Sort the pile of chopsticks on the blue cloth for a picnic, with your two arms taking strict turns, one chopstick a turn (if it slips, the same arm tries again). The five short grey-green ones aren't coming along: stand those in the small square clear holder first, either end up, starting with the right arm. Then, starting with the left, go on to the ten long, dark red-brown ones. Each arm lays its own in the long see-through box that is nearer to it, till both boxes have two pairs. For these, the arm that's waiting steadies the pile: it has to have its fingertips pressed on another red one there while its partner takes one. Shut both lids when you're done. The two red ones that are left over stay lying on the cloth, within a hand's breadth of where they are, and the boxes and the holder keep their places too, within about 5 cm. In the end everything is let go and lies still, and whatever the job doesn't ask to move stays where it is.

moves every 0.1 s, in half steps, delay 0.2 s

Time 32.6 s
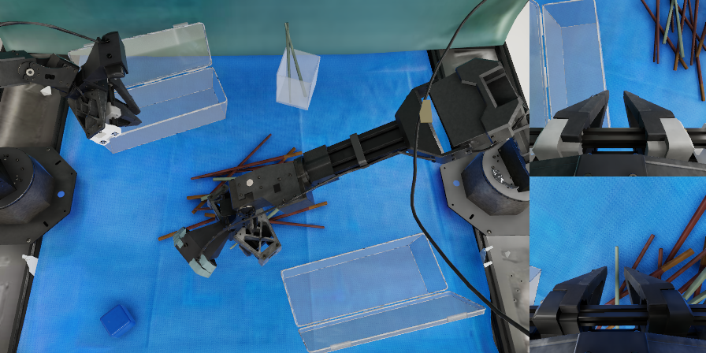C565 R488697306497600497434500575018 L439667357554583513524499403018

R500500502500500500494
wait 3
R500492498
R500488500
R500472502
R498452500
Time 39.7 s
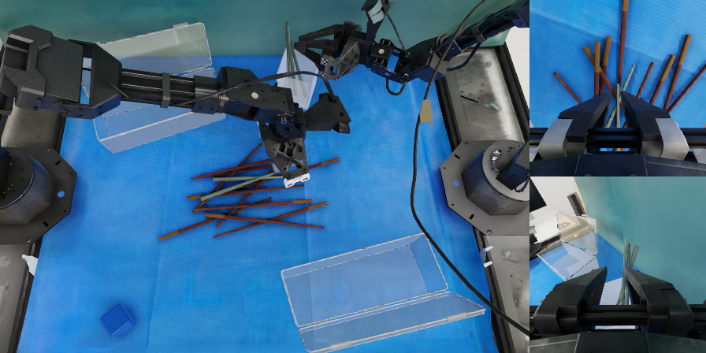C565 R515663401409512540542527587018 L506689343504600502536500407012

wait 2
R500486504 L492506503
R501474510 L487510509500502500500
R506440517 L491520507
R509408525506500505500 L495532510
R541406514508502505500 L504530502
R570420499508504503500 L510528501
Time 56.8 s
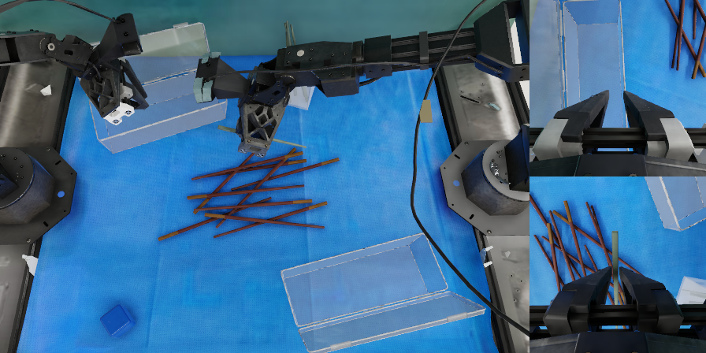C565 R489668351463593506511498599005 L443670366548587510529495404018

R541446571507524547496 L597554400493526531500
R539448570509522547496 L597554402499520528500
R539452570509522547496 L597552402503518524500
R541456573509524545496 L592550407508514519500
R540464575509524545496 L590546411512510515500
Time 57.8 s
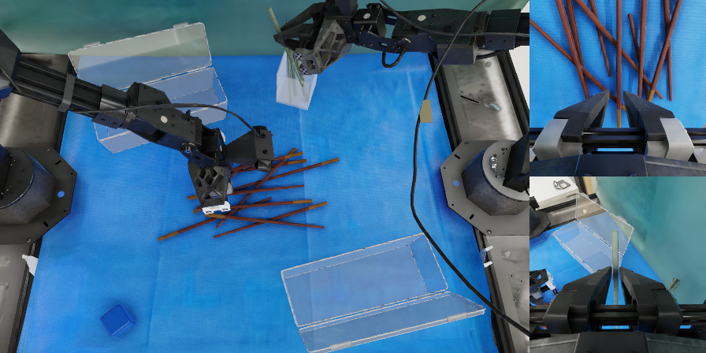C565 R504637383416538539544505590005 L479692331517599501510499400018

R542534577507520529496 L503492494
R526562543503512514496 L503492494
R516584520497506506496 L501492494
R508610501494502497496 L503490494
R507626493493500493496 L502492496
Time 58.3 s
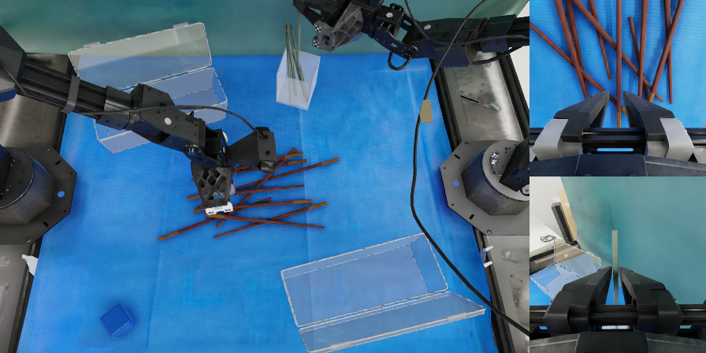C565 R512635398416509553554511583005 L479692331516599501510500401018

R507632489493500491496 L500494498
R507634487495500491496 L502492500
R508624485495500491496 L502494500
R508612481495498491496
R506592481495498491496
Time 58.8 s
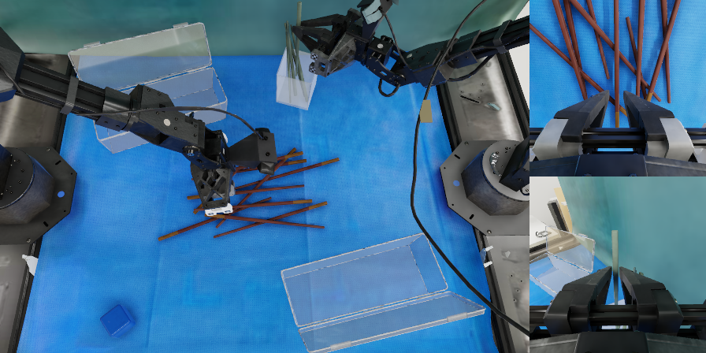C565 R513653398417508555555512583005 L479691330517599501510500400018

R508576483495498491496
R508560485495498491514
R507552487495498491514
R509546487495498491511
R507544487495498491500
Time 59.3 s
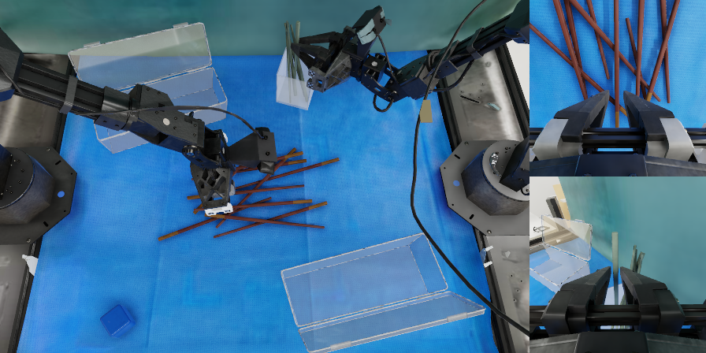C565 R513661398416508554555512583012 L479691330517598501510500400018

R510546485495498489500
R509544487493500489500
R505532488495498493500
R503520492
R502512496
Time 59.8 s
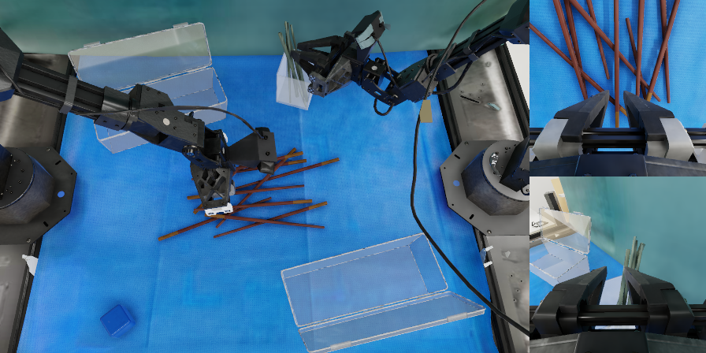C565 R514665397417511554555512583018 L479691330517598501510500400018

hold
hold
hold
hold
R500486504
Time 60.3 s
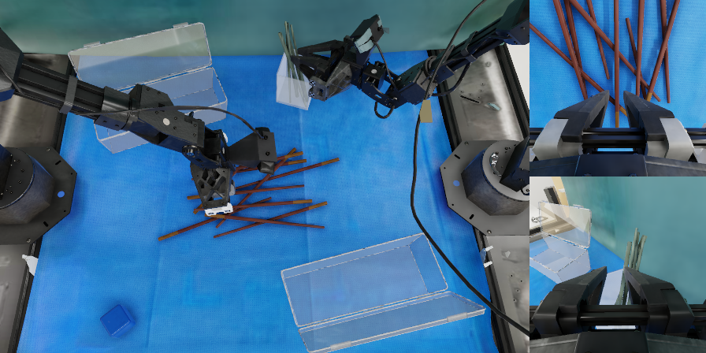C565 R514667396416513553555512583018 L479691330517598501510500400018

R499472508
R497436514
R494402521
R515396514
R534398504504504504500
R557436478504502496500
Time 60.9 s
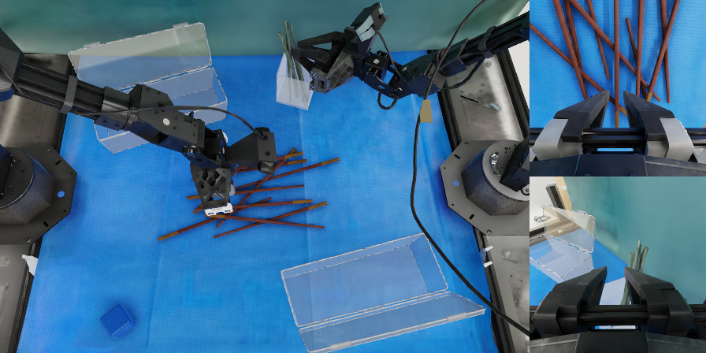C565 R514660396416515552554513583018 L479691330517599501510500400018

R573476453503500488500
R556514444503494472495
R532538441502490460495
R511552437501482454494
R505558438499480452500
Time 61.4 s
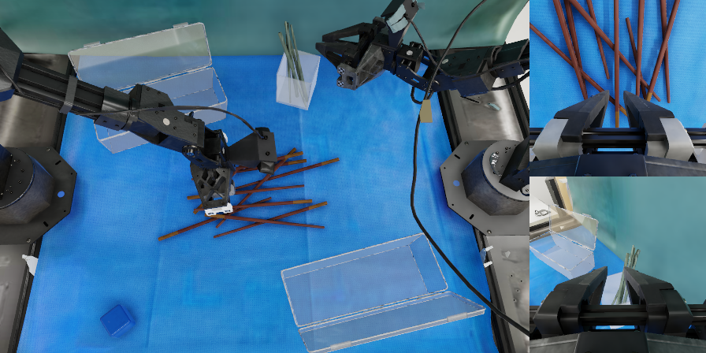C565 R525652388417523551554505584015 L479691330517599501510500400018

R504560442499478450500
R502558442499476450500
R500552446499474452500
R495544449499474456500
R493542449496472457500
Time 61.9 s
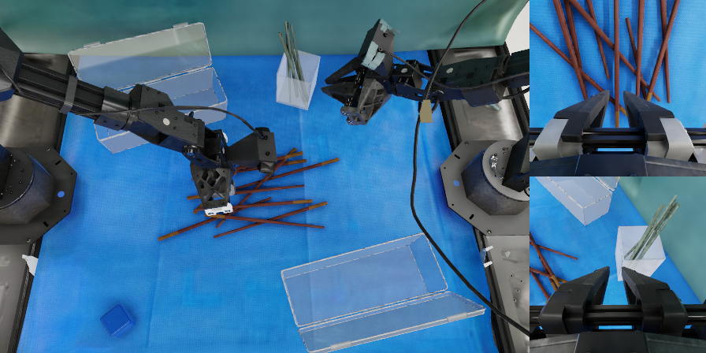C565 R527668374425555537537487592011 L479691330517599501510500400018

R491544451494472457500
R491546451493470455490
R493546451493468455489
R493546451490468457500
R493546453488468459500
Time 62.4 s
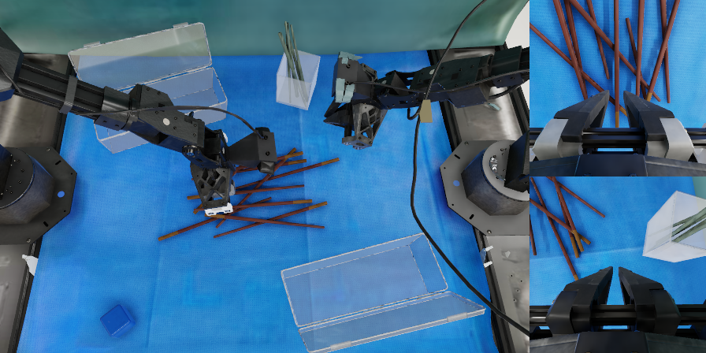C565 R529679363443580520509482598001 L479691330517598501510500400018

R491542453486468458500
R491540453486468460500
R492534459487472466500
R491528467489476473500
R490518479492484483500 L492502499
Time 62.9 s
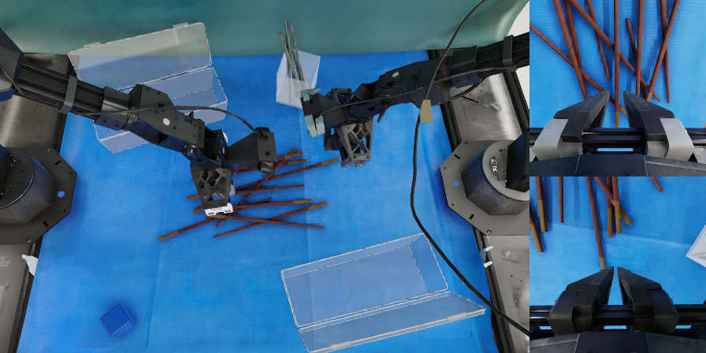C565 R530691352470595501480493598000 L479691330517598501510500400018

R489514489495492493500 L486502499
R488516497 L488512499
R490522501 L490524495502500500500
R496520500 L490534495
R502518500 L490542495
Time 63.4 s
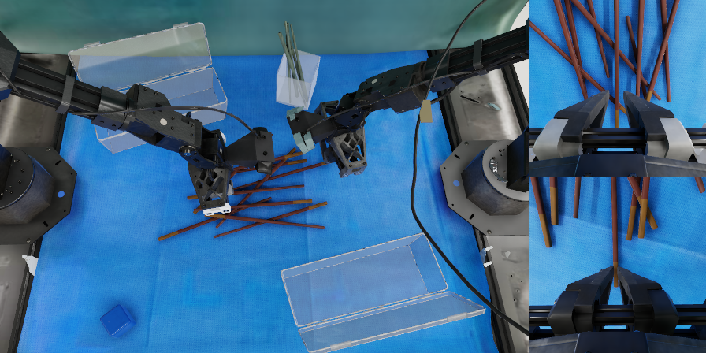C565 R530696348480598494471500596000 L479691330519598502510500401018

R506512501 L496538498
R506510501 L502534498
R508510501 L502522498
R508510499 L502512498
R510510499 L500510498
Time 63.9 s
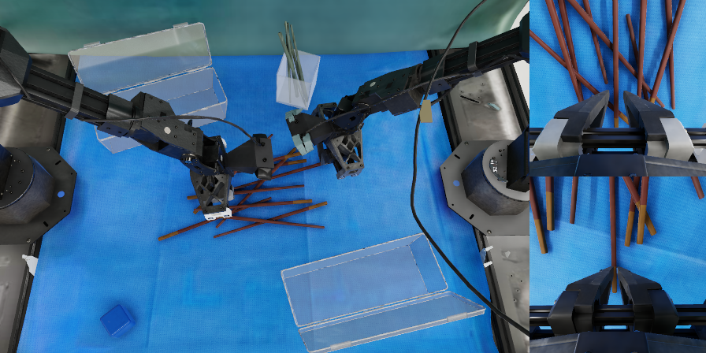C565 R528698349478597495471499596000 L479696330519598502510500401018

R510510499 L502510498
R510510499 L502510498
R510510499 L502508498
R510510499 L500506498
R510510501
R510510499
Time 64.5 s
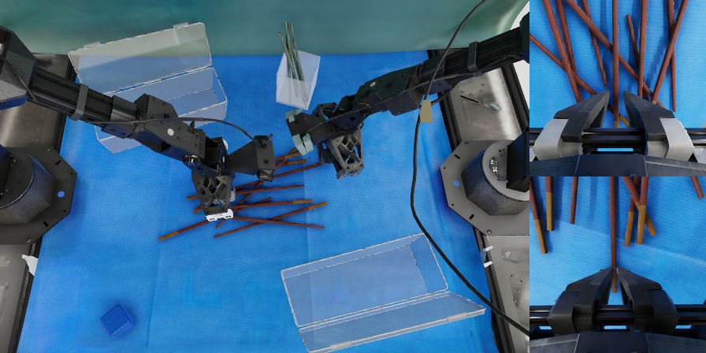C565 R528698349477597495471498596000 L479697330518598502510501401018

R508510501
R510510499
R510510499
R508510499
R510510499
R510510499499500494500
R510510499
R510510499
R510510499
R510510499
R510510499
R510510499 L498502500500502500482
R510510499 L498502500500502500482
R510510499 L500500500500500498494
R510510499
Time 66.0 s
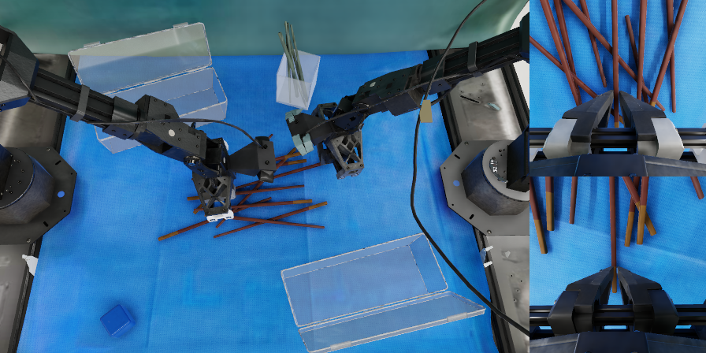C565 R528698349478597495471498596000 L479697330518598502510501400006

R510510499
R510510499
R510510499 L496498500
R510510499 L496492500
R510510499 L496474500
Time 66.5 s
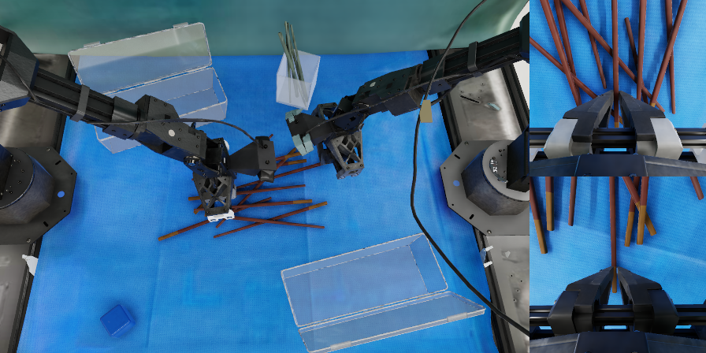C565 R528698349478597495471498596000 L480697330519598502510501400005

R510510499 L498454502
R510510499 L500440500
R510510499 L506434501
R510510499 L510446503
R512510499 L510462501
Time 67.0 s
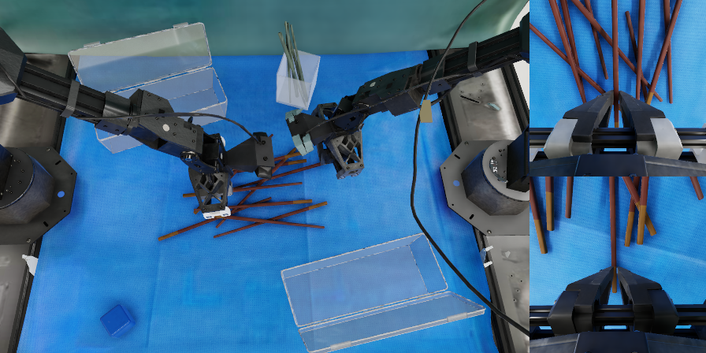C565 R528698349478597495471498596000 L478692330516599503510501401005

R510510499 L510476501
R512512499 L512480501
R510510499 L510484501
R510510499 L512482501
R510510499 L510486501
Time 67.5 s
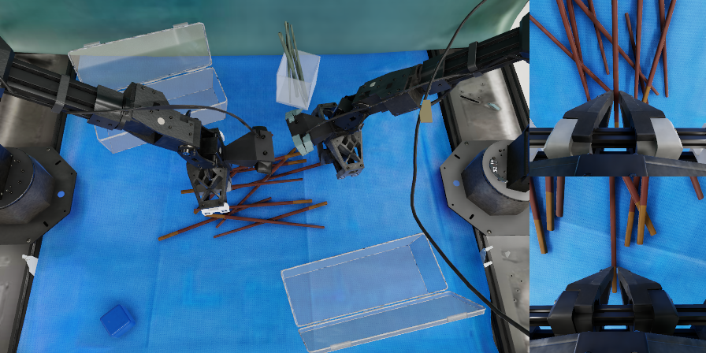C565 R528698349478597495471498596000 L478688330516599503510501400005

R510510499 L506492501
R510510499
R510510499497500494500
R510510499
R510510499
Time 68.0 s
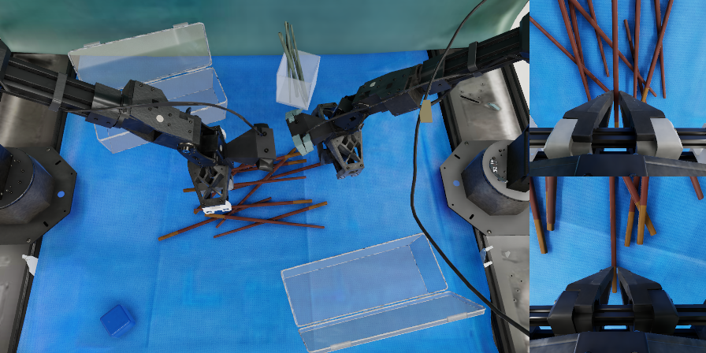C565 R528698349478597495470498596000 L479687330518598503510501400005

R508510499
R508510499
R510510499
R508508499
R508510499
R508510499
R510510499
R508510499
R510510499 L485494510500500502496
R510510499 L472486519502502504496
R510512497 L433476541505502507496
R508510499 L401470562509500511496
R510510499 L384464574511498511496
R508510499 L375462577513496511496
R510510499 L369466579513492509496
